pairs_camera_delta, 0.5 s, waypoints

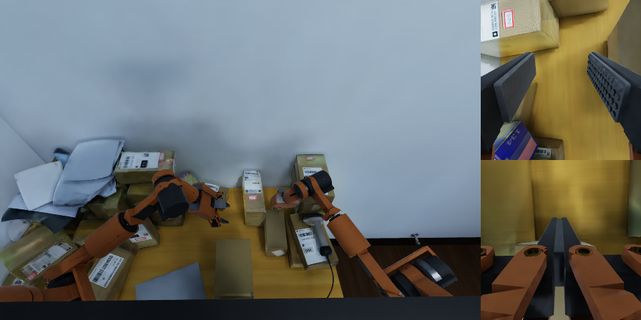R 148 195 961, -8 33 94, 100 5 6, 0. L -51 184 786, 37 43 82, -4 89 -45, 48. Base. Camera 936, 0 -66 -75

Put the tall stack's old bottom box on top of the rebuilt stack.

R: position x=+2 y=+17 z=-15 rotation rx=-1.5 ry=+0.9 rz=+0.9 | L: position x=+17 y=+1 z=+4 rotation rx=-1.0 ry=-0.5 rz=+1.1 grip=+1 | base forward=+0 left=+0 turn_left=+0.0
